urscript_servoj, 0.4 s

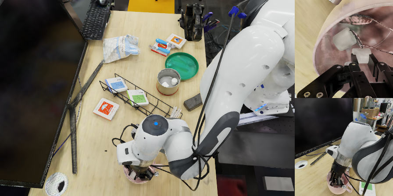R joints 27 34 9 -115 17 169 -42, 556 395 49, 20 29 -94, -85 52 -2, 23. Camera 497 466 854, 3 -46 -89, -100 -8 0
servoj([0.4742, 0.5922, 0.1505, -2.0043, 0.3044, 2.9445, -0.7368])
rq_move(188)

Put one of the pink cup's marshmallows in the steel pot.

servoj([0.4689, 0.5199, 0.1506, -2.0504, 0.3150, 2.9135, -0.7208])
rq_move(189)
